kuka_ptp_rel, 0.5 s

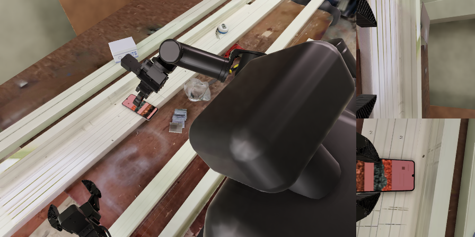R joints -40 -29 30 -79 -84 68 -48, 557 -220 106, 41 3 -91, 6 -100 0, 50. L joints 19 12 -2 -106 9 8 -3, 480 227 123, 95 -15 -27, -15 -99 1, 105. Camera 67 158 882, 33 -43 -84, -80 -60 0

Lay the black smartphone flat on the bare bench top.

R: PTP_REL {A1 0.24, A2 0.57, A3 0.60, A4 0.33, A5 0.67, A6 -1.08, A7 -0.03}
R: GRIP(50.5)
